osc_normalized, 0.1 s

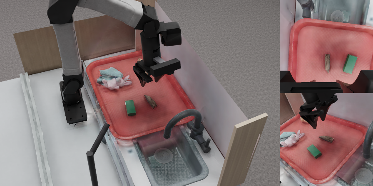R 264 -48 87, 5 -25 -97, -98 -19 0, 50. Camera -11 -872 904, 20 68 -71, 96 -28 0

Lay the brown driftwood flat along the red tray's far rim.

[-0.034, -0.019, -0.044, 0.000, 0.004, 0.010, -0.33]
